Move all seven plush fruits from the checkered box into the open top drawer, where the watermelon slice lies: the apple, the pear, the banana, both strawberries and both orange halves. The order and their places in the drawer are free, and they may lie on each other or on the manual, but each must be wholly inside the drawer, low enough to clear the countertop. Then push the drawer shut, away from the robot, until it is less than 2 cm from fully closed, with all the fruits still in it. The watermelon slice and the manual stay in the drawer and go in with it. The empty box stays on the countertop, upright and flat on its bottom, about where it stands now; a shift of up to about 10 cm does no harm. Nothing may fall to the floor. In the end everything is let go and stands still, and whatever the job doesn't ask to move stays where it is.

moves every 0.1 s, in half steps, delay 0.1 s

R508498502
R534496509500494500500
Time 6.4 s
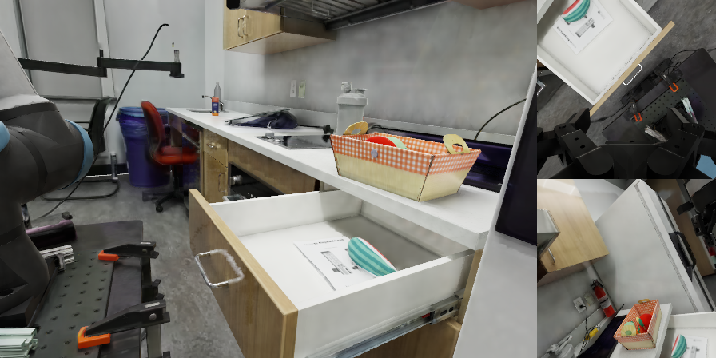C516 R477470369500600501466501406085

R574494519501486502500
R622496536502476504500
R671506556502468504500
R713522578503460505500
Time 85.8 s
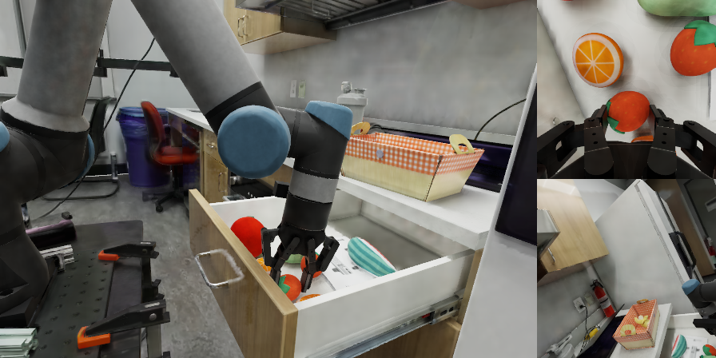C516 R509580365485598491597516517051

R509444504500502500520
R521404514500502500506
R532372521
R549358540500516496500
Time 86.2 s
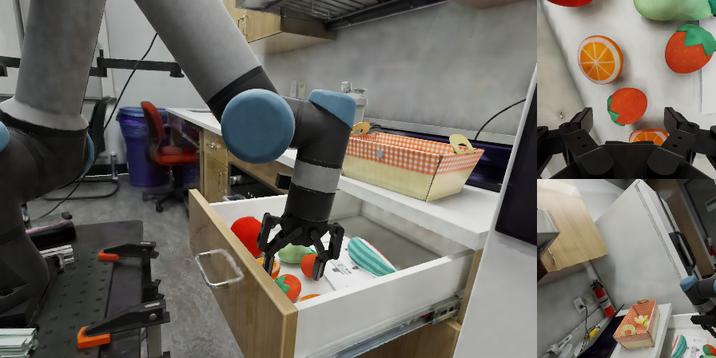C516 R510574365485598492597517516079

R562354553498530492500
R577360567499544489500
R588366580498554488500
R595372587497558486500
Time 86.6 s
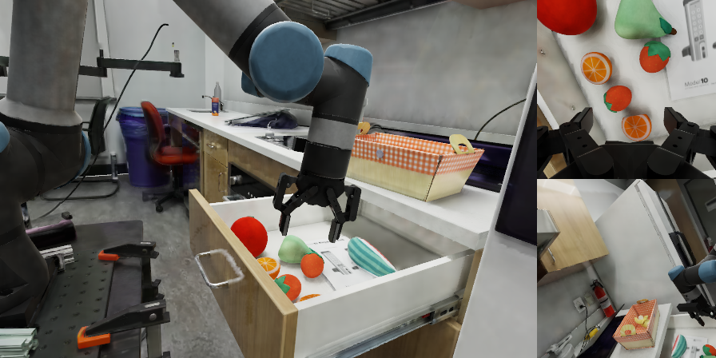C516 R517557371486599493599514507078

R599374592497562486500
R576406573496548488500
R576408573496548488500
R579408575496548488500
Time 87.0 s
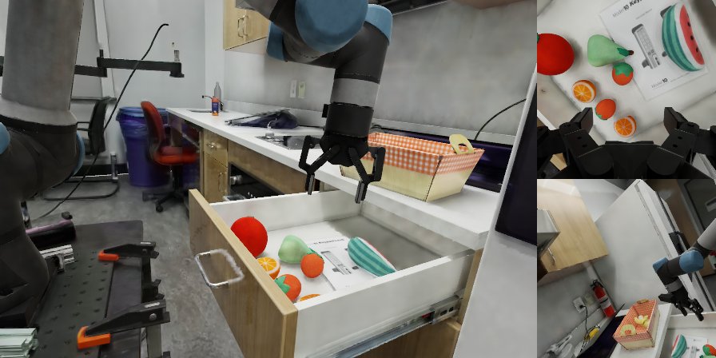C516 R528543380491599494598508483078

R588400582498552488500
R596392589497556486500
R600388594497558486500
R602386597497560486500
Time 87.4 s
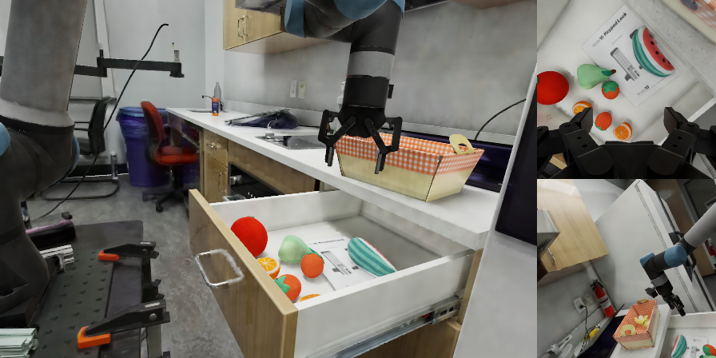C516 R539531390495600494593502463078

R605388598497560486500
R606392600497562486500
R605398598495562487500
R604404596495562487500
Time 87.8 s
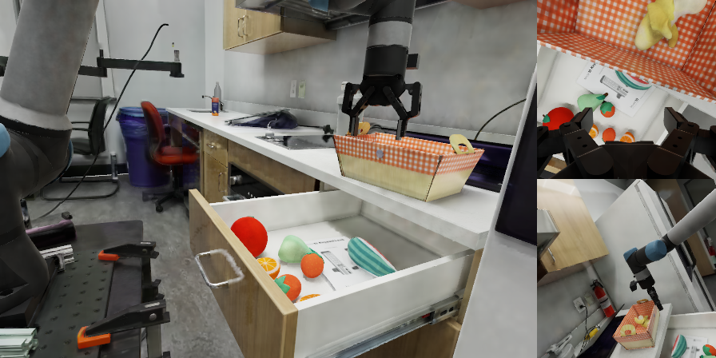C516 R551517401500600494581497441078

R577430572496548488500
R552456549496532493500
R530478530498518496500
R515492515499510498500
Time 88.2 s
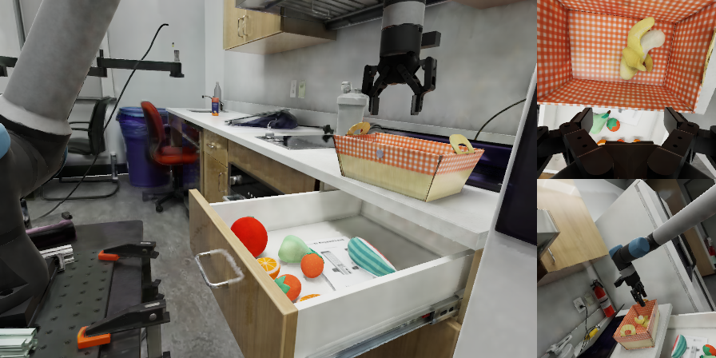C516 R561507410503600492566492425078

R507500508
R504502503
R501504502
hold
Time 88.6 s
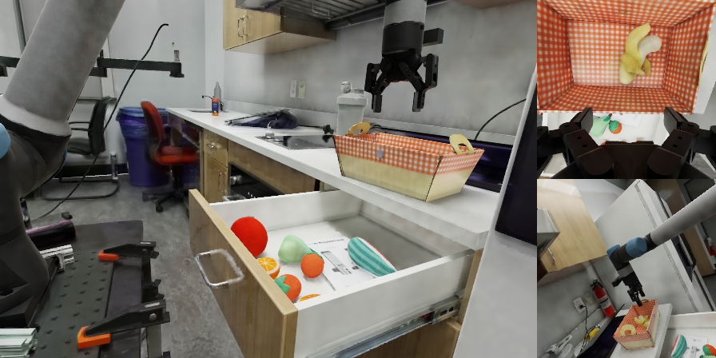C516 R562506412504600492564491423078

hold
hold
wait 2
R522544506503500501500
R563640520509504504500
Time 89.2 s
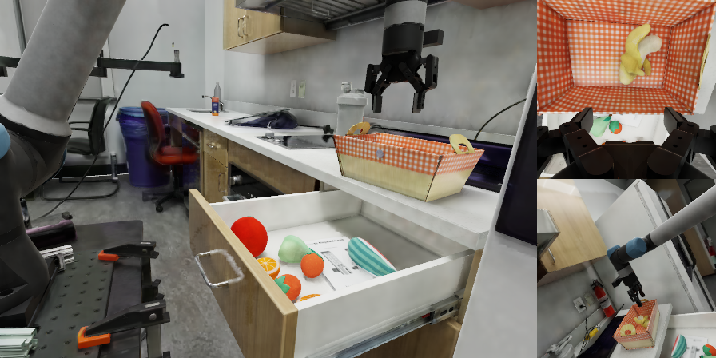C516 R563507412504600492563491423078

R598736534516508505500
R589718529514508506500
R580716525514508504500
R551650515511506503500
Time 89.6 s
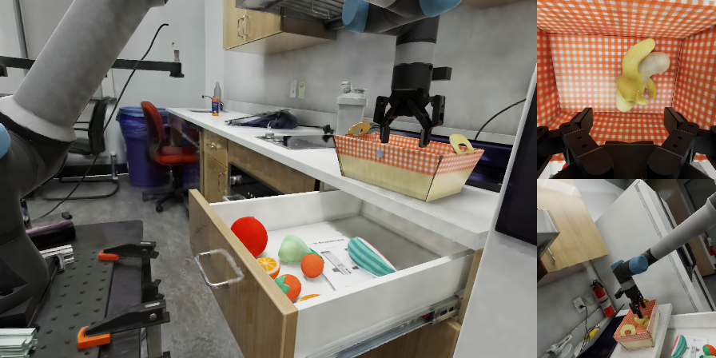C516 R571527415502600496562496422078

R530598509507504501500
R516556505
R507528501
R504514500
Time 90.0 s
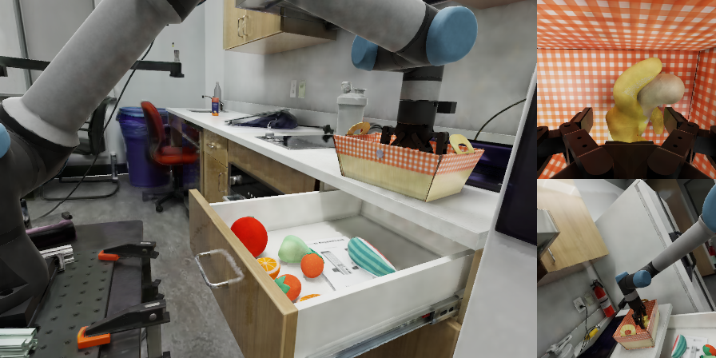C516 R576541417501600499561499421078

R502506499
hold
hold
hold
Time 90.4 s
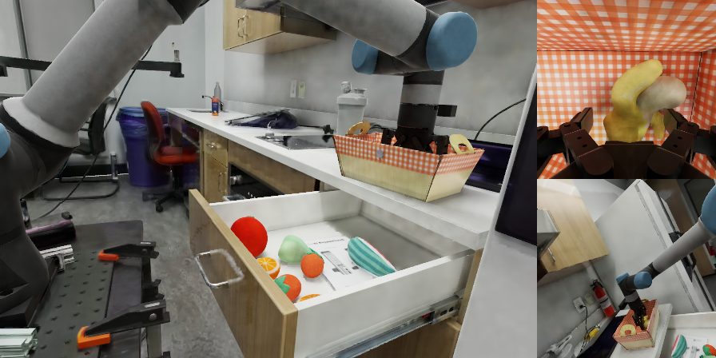C516 R577542417501600500561499420078

hold
hold
R500498500498500501460
R500498500498500501460
R500498500498500501460
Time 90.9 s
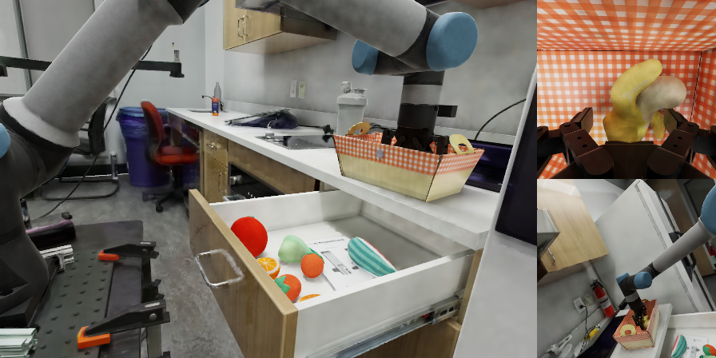C516 R576542417501600500560499420078

hold
R501498502500500500460
R501500502500500500460
R501500502500500500460
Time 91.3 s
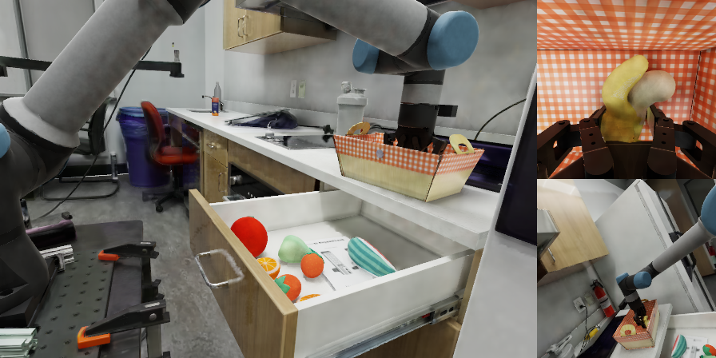C516 R576542416501600499560499420042

R500500500500500500460
R500500500500500500460
R500500500500500500460
hold
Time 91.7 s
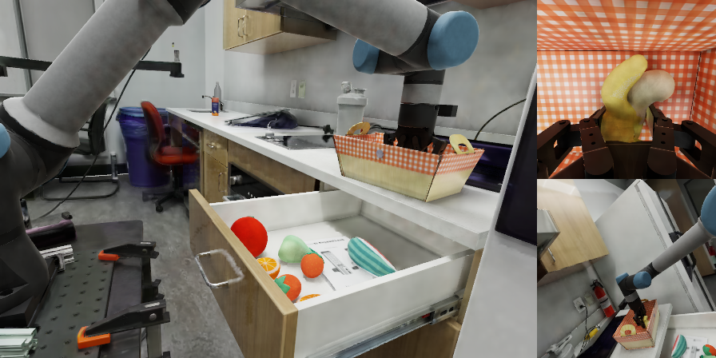C516 R577542417501600499560499420041

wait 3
R500472500
R498444501
R498396501
R498356501
R493326495
R492356493
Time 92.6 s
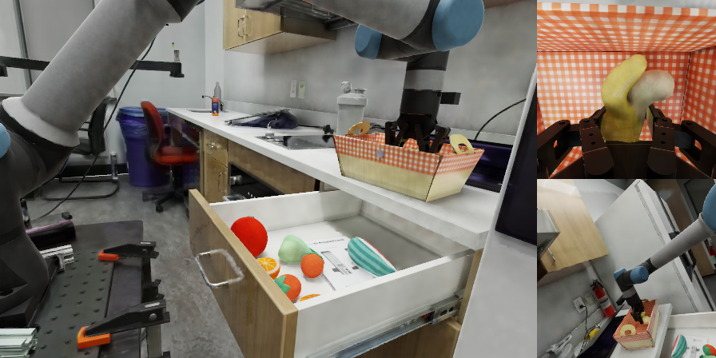C516 R576533417500600499560499420041

R486348487
R469352467504506495490
R452346444505512493490
R456376449505512493490
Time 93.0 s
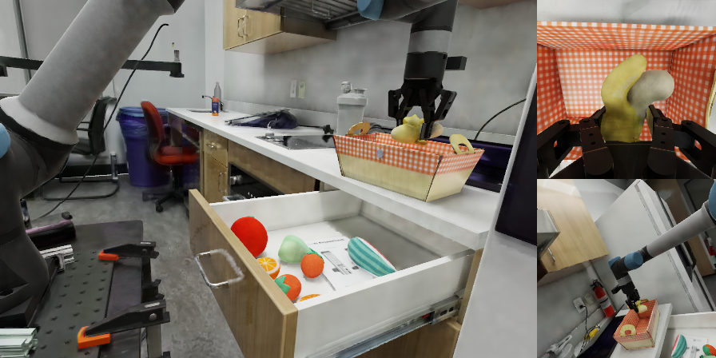C516 R574513415501600500559499420041

R440386430507516492490
R425396416507518492490
R409396399509520491490
R398394387509522488490
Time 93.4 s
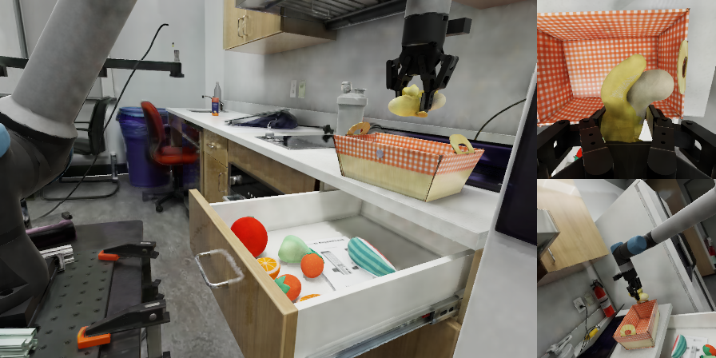C516 R568502407503600502555500416041

R418418410509518491490
R413416406508518489490
R411414403508520489490
R429432423507516492490
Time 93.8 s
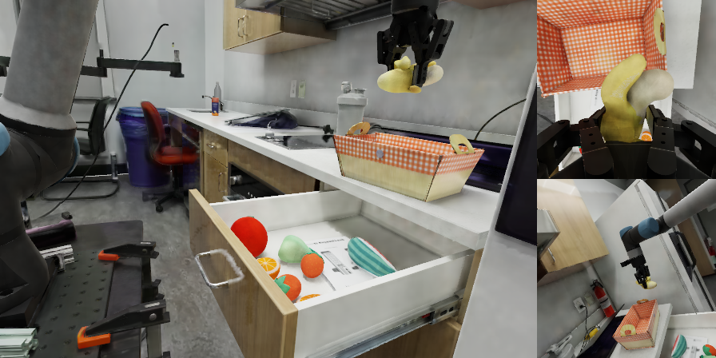C516 R557491396507600505548500412041

R447450444505512493490
R469470467503506496490
R484482483
R491490491
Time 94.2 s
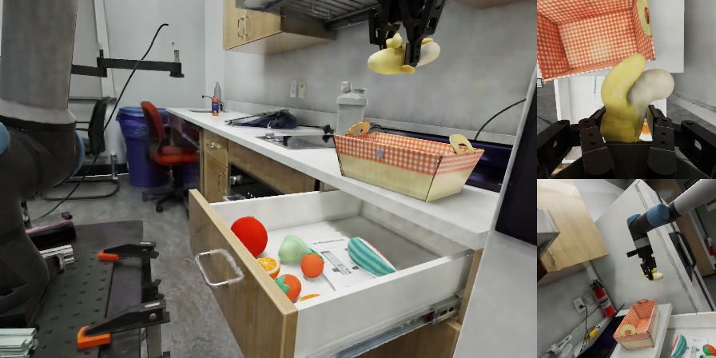C516 R551484388510599506543501410041

R495494496
R496496497
hold
hold
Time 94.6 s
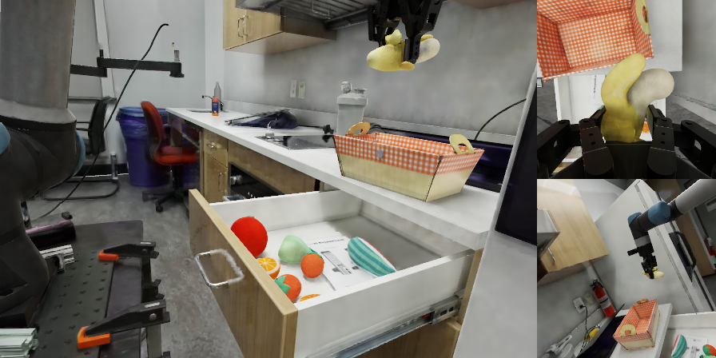C516 R550483387511599506543501410041

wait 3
R504508500
R512532498500502500490
R523568492
R535612485502504499490
R542658477504506498490
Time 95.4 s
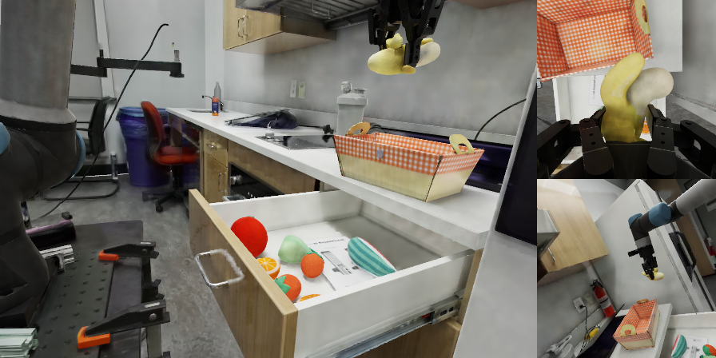C516 R551486387511599506543501410040

R543698470503508496490
R537732464504508495490
R523758458504510495490
R511706467503508496490
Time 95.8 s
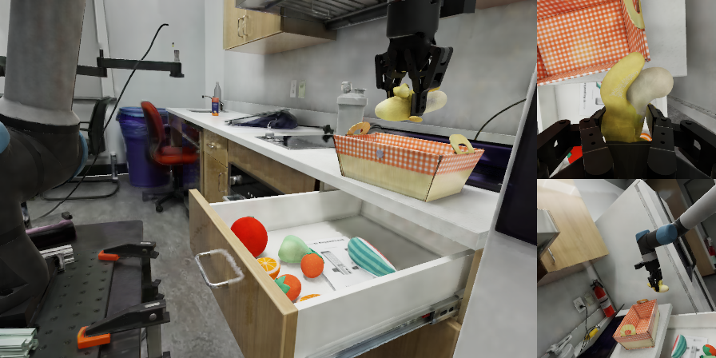C516 R556508384513599507540502408040

R496716463503508496490
R476720460503508496490
R457736457503510496490
R435742455504510495490
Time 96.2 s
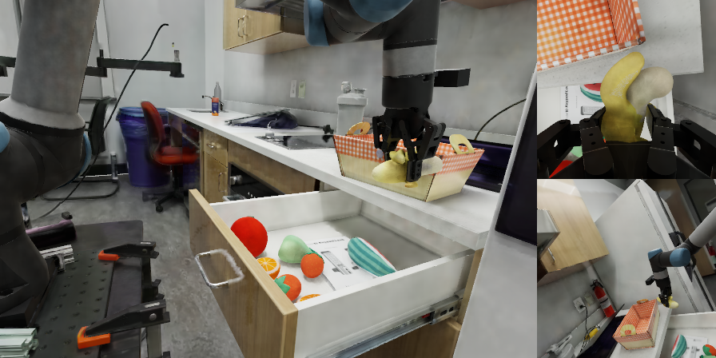C516 R556534379515599508537502407040

R418734458504510495490
R406712460504510495490
R400686466504510498490
R402654471504508498490
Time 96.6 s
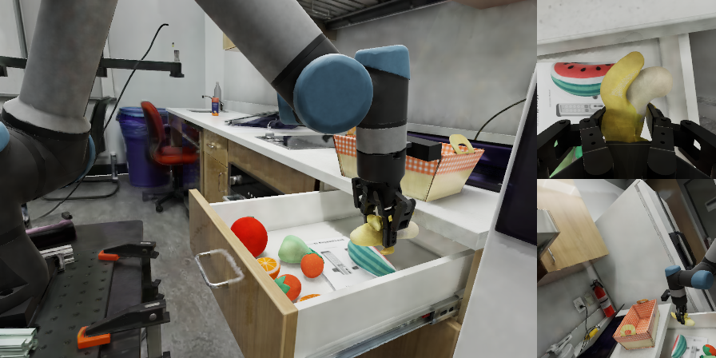C516 R548562374517598509533503406040

R415620478502506499490
R435584485
R457554491
R475532495
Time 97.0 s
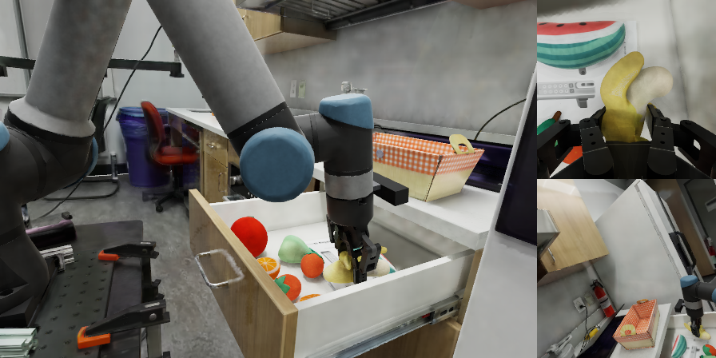C516 R537577371518598509531503405039

R485518497
R493510499
R497506499
R499504498
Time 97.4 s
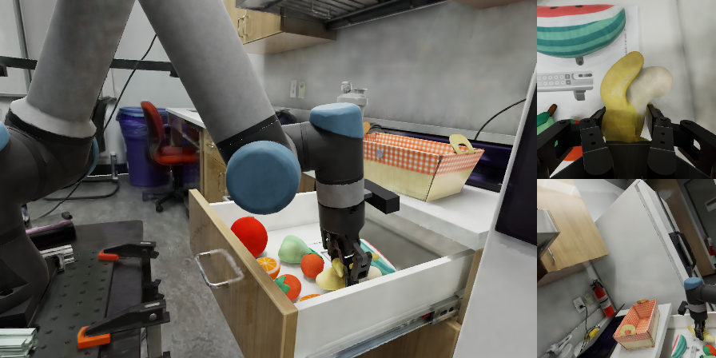C516 R535580371518598509531503405039

hold
hold
hold
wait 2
R501498502502500499535
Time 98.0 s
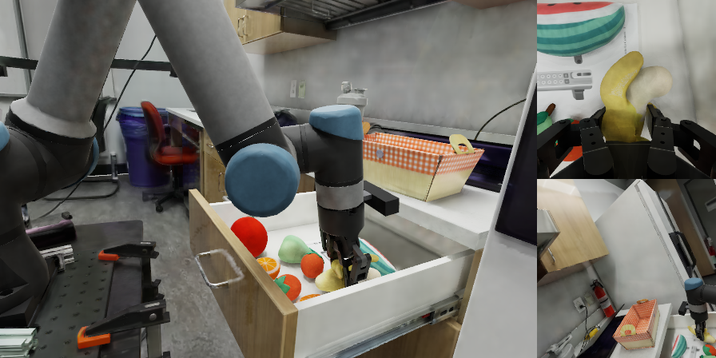C516 R535580371518598509530504405039

R500496500502500499535
R500496500500500500535
R500494500500500500535
R491468496500500500528
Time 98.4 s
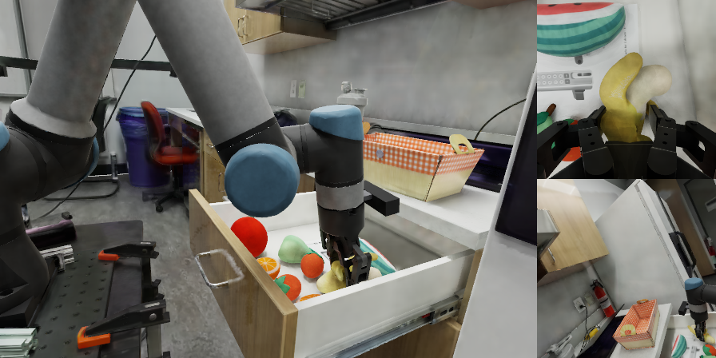C516 R535580371518598510530504405054

R485444492499500498514
R457412480498498501500
R433388468497496504500
R403382455495492507500
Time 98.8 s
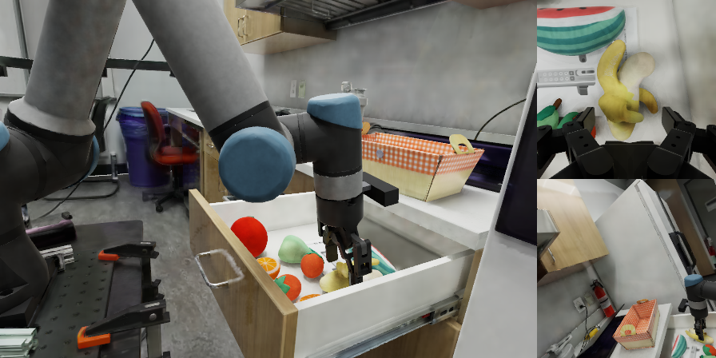C516 R533574370518598510531504405075

R381382444493490508500
R366388436492488511500
R391418450493490508500
R387422447493488508500
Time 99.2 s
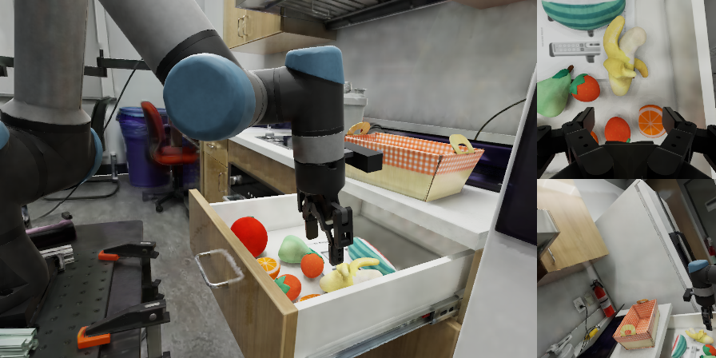C516 R520560364514599508534503406075

R383422447493488508500
R372414440492488511500
R360408435492486511500
R355404433491486512500
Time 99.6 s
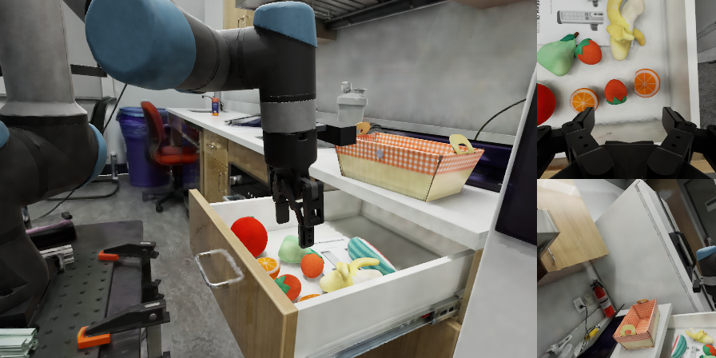C516 R507550357511599506539502408075

R386426448493488508500
R386426448493488508500
R383424447494488510500
R407440457495492507500
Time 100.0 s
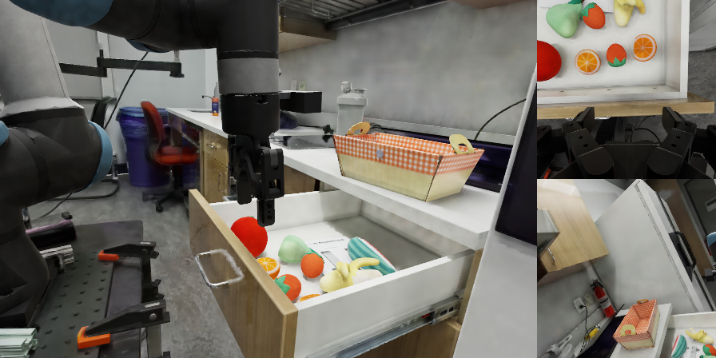C516 R492540350506600504544500410075

R431458469497494506500
R458476482497496504500
R477490492
R488496495
